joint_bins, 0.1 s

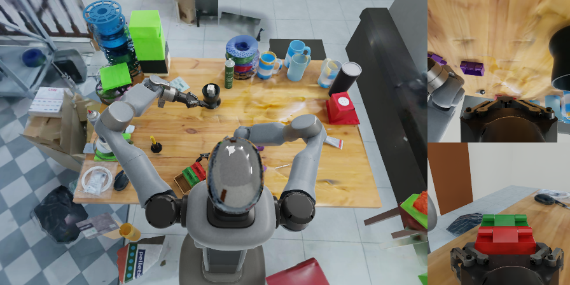R joints -156 -70 82 83 67 29 -48, 281 136 49, -54 76 -36, 82 58 0, 94. L joints 132 55 -67 -61 80 10 -65, 599 94 192, 4 -87 -49, 99 11 -12, 0. Camera -190 39 1229, 48 2 -88, 2 -100 -1

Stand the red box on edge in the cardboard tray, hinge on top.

128 128 128 128 128 128 128 255 128 128 128 128 128 128 128 0
